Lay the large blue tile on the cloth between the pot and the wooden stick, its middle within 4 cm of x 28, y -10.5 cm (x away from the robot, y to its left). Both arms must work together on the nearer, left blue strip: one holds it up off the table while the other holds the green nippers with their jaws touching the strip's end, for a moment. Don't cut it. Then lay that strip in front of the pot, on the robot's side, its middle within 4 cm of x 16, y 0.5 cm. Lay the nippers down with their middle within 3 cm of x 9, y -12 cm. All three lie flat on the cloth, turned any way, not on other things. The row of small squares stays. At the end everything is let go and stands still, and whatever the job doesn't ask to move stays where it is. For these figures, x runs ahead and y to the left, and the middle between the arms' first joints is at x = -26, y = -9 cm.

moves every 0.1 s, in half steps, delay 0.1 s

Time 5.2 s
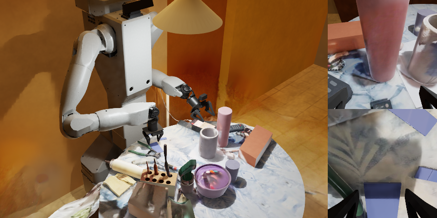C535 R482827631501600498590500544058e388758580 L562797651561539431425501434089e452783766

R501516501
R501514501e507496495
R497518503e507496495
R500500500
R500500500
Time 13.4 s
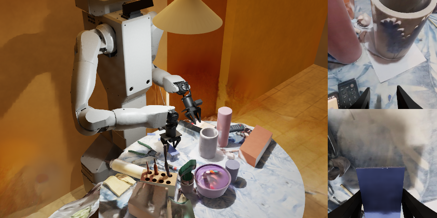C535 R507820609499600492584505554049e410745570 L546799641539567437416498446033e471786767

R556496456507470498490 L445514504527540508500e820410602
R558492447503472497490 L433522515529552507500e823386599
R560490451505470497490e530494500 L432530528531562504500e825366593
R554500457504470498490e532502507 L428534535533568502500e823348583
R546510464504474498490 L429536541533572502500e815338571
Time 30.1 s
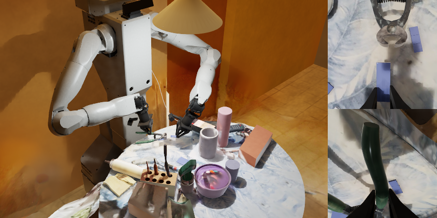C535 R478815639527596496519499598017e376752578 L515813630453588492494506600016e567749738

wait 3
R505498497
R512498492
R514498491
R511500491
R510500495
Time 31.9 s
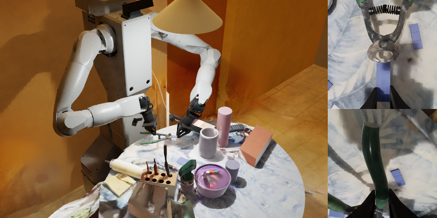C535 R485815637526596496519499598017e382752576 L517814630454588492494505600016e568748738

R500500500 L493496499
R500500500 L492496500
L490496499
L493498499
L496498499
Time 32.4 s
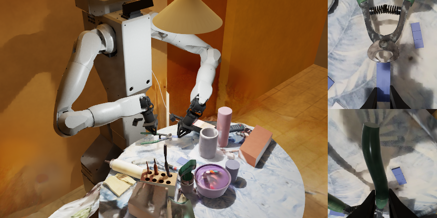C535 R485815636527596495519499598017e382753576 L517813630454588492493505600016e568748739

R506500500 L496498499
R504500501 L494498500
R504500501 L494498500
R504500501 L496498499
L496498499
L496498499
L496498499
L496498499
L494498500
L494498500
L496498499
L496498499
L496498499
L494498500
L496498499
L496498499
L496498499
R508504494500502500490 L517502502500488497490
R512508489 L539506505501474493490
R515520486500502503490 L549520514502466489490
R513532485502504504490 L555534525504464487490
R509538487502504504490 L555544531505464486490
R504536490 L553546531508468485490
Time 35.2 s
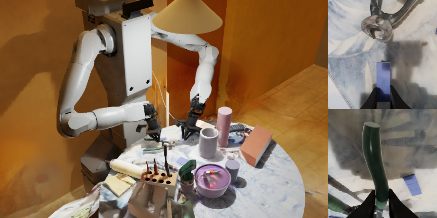C535 R490824632525597495523499597017e385755578 L526822634468593479458506590016e566749749

R495510503 L526522507504492493490
R495514503 L527522506503494494490
R495518503 L524524506501496493490
R495520503 L523528507503496494490
R495516503 L522520506503496494490
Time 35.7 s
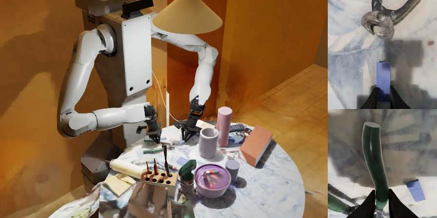C535 R490827632524597495523499597017e385756578 L527825634470593479455506589016e565750749

R495508503 L522514506501496496490
R493504502 L522512506501496496490
R494504500 L523512507503498494490
R494504500 L524510506503498494490
R495504503 L526508504503496494490
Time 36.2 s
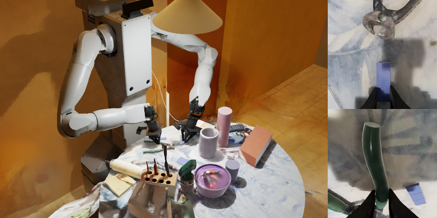C535 R490828632524597495523499597017e385756579 L527827634470593478454506589016e564751749

R496504502 L517506505
R496504502 L509504502
L507502501
L506502503
hold
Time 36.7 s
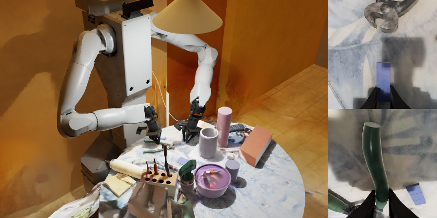C535 R490828632524597495523499597017e385756579 L528828634472594479454506588016e564750749

hold
hold
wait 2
R500500500500500500516 L500500500500500500515
R500500500500500500515 L500500500500500500515
R500500500500500500513 L500500500500500500513
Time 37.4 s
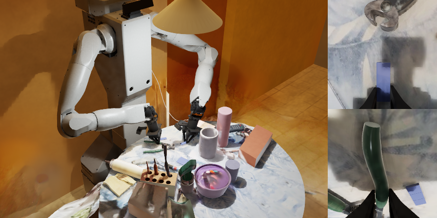C535 R490828632524597495523499597023e385756579 L529828635472594479453506588022e564750750

hold
hold
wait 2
R496466496 L500468503
R491432492 L500436506
R467420471 L506424538
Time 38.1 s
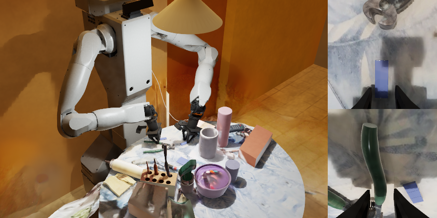C535 R489824634524597496523499597030e384755578 L529826636473594480453505588029e565749751

R443432435 L516424563
R436460434 L517456571
R449478452e445446480 L513482557
R466486469 L499492537
R482486481 L494492527
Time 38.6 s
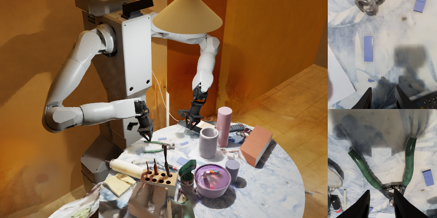C535 R478813622524597495524500597030e371743572 L533812647474594479453507588029e568739763

R485490481 L494490522
R488492486 L500494518
R489492485 L499494516
R489492488 L498492514
R489492488 L496492513
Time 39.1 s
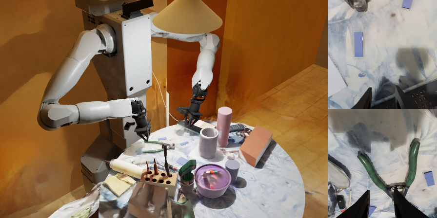C535 R475811620524597495523499597030e367739571 L533811652474594480453506588029e568736767

R489492488 L498494514
R494494492 L498496509
R498496496 L496498504
Re505492494 L494498500
Re505494494 L494498497
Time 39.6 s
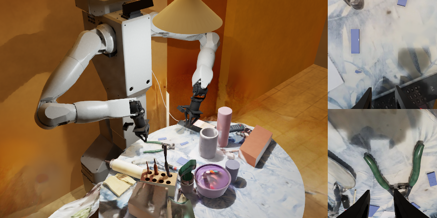C535 R473810618524597495524499597030e365737571 L533810654474594480453506588029e568734769

R503496497 L496498499
hold
R497502503
hold
hold
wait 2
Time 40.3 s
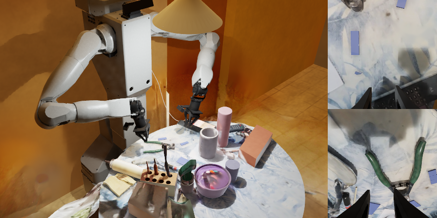C535 R474809617525597495523499597030e366736570 L533810654473594480453506588029e568734769

hold
hold
hold
hold
hold
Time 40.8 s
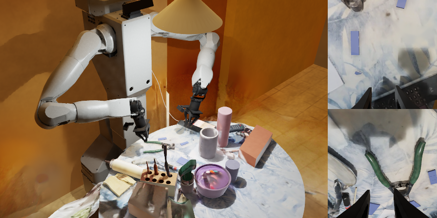C535 R474809618525597495523499597030e366736570 L533810654473594479453506588029e568734769

hold
hold
hold
hold
hold
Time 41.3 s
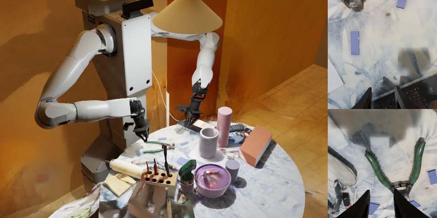C535 R474809618525597495523499597030e366736570 L533810654473594479453506588029e568734769

done
